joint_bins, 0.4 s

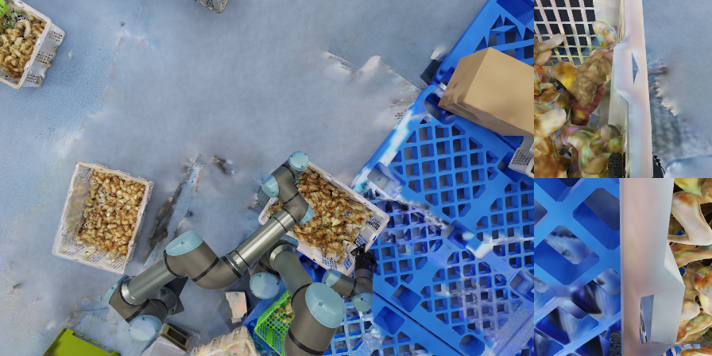R joints -45 -77 144 -163 -62 -78, -83 -698 300, 27 -40 -88, 82 57 -1, 15. L joints 18 -24 40 -81 -105 -10, 293 -434 248, -37 32 -87, 81 56 -14, 16. Camera 549 -442 1749, -13 3 -99, -34 -94 1

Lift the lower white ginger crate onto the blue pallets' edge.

128 128 128 128 128 128 0 128 127 131 125 128 129 1
